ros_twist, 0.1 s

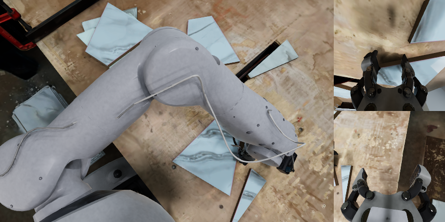R 453 -343 164, 78 21 -59, 28 -96 2, 121. L 427 2 13, 7 -11 -99, -91 -42 -2, 59. Camera 180 129 753, 14 18 -97, 82 -57 2

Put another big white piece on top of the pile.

right_twist: {linear: {x: 0.000, y: 0.000, z: 0.000}, angular: {x: 0.00, y: 0.00, z: 0.00}}
right_gripper: {position: 0.121}
left_twist: {linear: {x: -0.099, y: 0.137, z: 0.007}, angular: {x: 0.01, y: -0.02, z: 0.39}}
left_gripper: {position: 0.059}
